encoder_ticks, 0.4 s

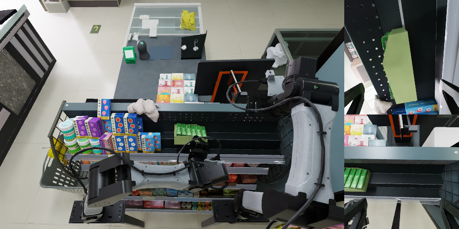R joints -14 78 97 -83 -7 -12, 280 -328 296, 45 1 -89, 0 -100 -2, 98. L joints -79 115 77 -29 -59 34, 223 -108 105, 88 -3 -47, -46 16 -87, 98. Camera -80 -27 825, 54 1 -84, -1 -100 -2
1890,2936,3155,1102,1966,1912,98,1151,3360,2925,1714,1372,2433,98

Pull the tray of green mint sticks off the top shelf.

1890,2936,3155,1102,1966,1912,98,1148,3373,2944,1703,1351,2430,98
